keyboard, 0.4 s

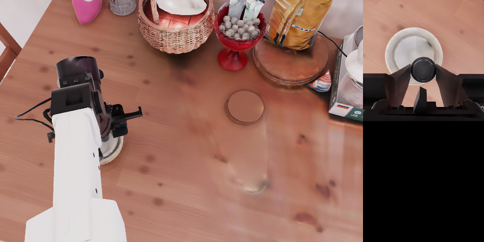R -160 638 303, -8 95 31, 96 -1 28, 36. Camera 766, 0 89 45, 100 0 0

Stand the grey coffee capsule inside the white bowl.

> a15 f40 w7 x10
